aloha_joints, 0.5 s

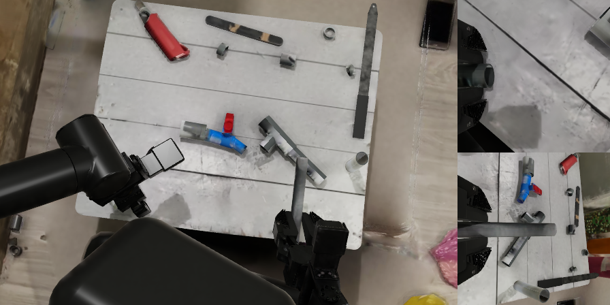R joints 32 -23 22 -113 -25 25 -15, 252 -120 155, 62 25 -75, 20 -97 -15, 20. L joints -22 33 -68 -77 46 56 9, 220 208 17, -1 -1 -100, -68 -73 2, 30. Camera 148 -17 1330, 16 4 -99, 27 -96 0
[-0.384, 0.577, -1.182, -1.345, 0.797, 0.986, 0.159, 0.37, 0.560, -0.396, 0.382, -1.970, -0.443, 0.432, -0.260, 0.25]

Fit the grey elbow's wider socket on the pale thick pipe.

[-0.412, 0.576, -1.009, -1.435, 0.988, 1.178, 0.293, 0.00, 0.457, -0.201, 0.404, -1.899, -0.535, 0.497, -0.318, 0.00]
